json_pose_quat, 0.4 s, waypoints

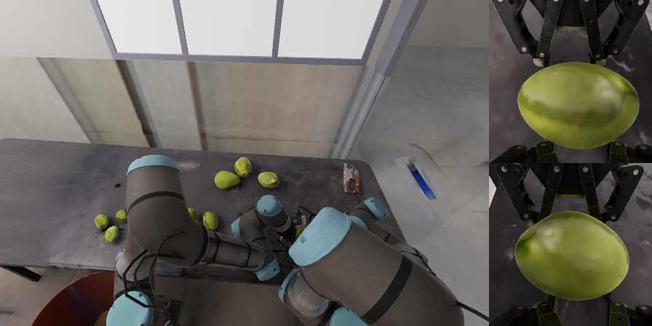R 337 -299 46, 1 46 -89, 100 0 1, 50. L 326 -219 41, 0 -46 -89, -100 -1 1, 50. Camera -102 -17 949, 70 4 -71, 6 -100 1
{"right": {"position": [0.337, -0.299, 0.046], "rotation": [0.166, -0.685, -0.688, -0.172], "gripper": 0.050}, "left": {"position": [0.326, -0.219, 0.041], "rotation": [0.169, 0.690, -0.684, 0.166], "gripper": 0.050}}

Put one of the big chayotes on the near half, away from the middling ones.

{"right": {"position": [0.327, -0.303, 0.020], "rotation": [0.168, -0.688, -0.684, -0.174]}, "left": {"position": [0.319, -0.229, 0.019], "rotation": [0.173, 0.684, -0.688, 0.170]}}
